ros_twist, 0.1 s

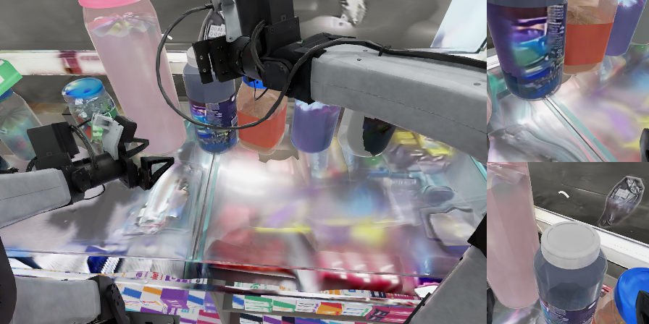R 418 82 347, 82 50 -28, 52 -85 1, 98. L 321 241 165, 74 -60 -29, -61 -79 7, 98. Camera -82 -5 568, 68 9 -72, 8 -100 -4

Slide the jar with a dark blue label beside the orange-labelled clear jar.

finished: true
